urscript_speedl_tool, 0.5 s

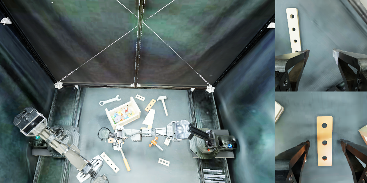R -99 1202 235, -33 94 2, 9 1 100, 58. L -202 1120 53, 11 99 -7, -70 3 -71, 42. Camera 1227, 4 89 45, 100 -4 0

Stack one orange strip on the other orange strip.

speedl(in_tool([-0.006, 0.000, 0.018, 0.00, 0.00, 0.00]), a=5) # right
rq_move(0) # right
speedl(in_tool([0.000, 0.000, 0.000, 0.00, 0.00, 0.00]), a=5) # left
rq_move(73) # left
